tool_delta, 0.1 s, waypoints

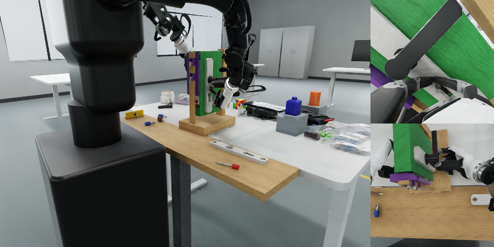R 103 167 1003, -70 0 71, 50 71 49, 0, tips -3 127 200, -4 148 204, -13 120 143, -34 125 145, -52 130 146. L 45 120 1056, 13 97 -22, 72 6 69, 9, tips 11 121 203, 12 151 207, 20 120 144, 41 126 145, 59 131 145. Camera 348, 0 30 95, 100 1 0

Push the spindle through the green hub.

R499500500500500500500t500500500i500500500 L494500502501499500491t500500500i500500500m500500500
